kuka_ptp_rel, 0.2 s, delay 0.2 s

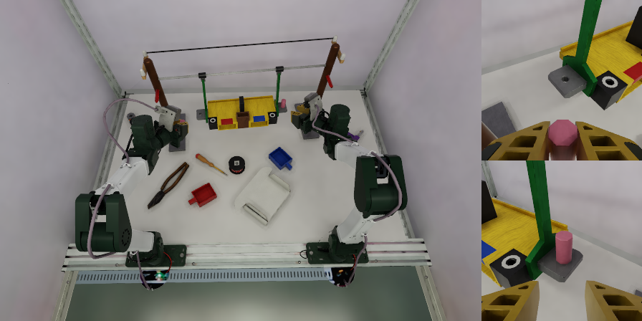R joints 2 97 52 29 -37 -9, 466 -194 187, 75 62 -22, 64 -77 0, 30. L joints -2 80 47 9 27 10, 412 216 196, 79 -49 -36, -52 -86 3, 16. Camera -172 10 950, 50 0 -87, -1 -100 -1

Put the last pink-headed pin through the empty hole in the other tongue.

R: PTP_REL {A1 0.00, A2 0.00, A3 0.05, A4 0.00, A5 0.00, A6 0.00}
R: GRIP(30.3)
L: PTP_REL {A1 -0.63, A2 1.00, A3 0.62, A4 1.28, A5 -0.77, A6 -0.68}
L: GRIP(0.0)
